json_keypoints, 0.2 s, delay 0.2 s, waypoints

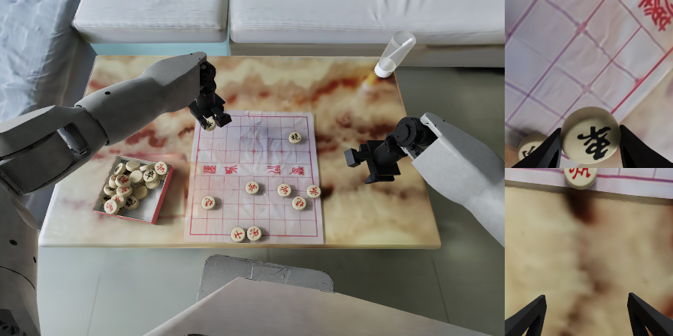R 468 -225 139, -8 13 -99, 97 23 -4, 67. L 592 279 86, -19 1 -98, -74 65 15, 46. Base. Head 8 68. Camera 154 66 822, 37 5 -93, 15 -99 0
{"right": {"points": [477.2, -241.2, 257.9, 425.9, -235.4, 141.1, 510.6, -215.1, 137.4]}, "left": {"points": [614.8, 277.7, 204.0, 567.6, 300.3, 91.1, 616.5, 257.3, 81.3]}, "base": [0.0, 0.0, 0.000], "head": [0.139, 1.192]}

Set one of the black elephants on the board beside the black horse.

{"right": {"points": [475.8, -241.8, 257.7, 425.1, -235.4, 140.5, 510.6, -214.8, 137.7]}, "left": {"points": [640.8, 277.5, 200.5, 593.9, 297.9, 87.7, 642.0, 261.5, 77.7]}}
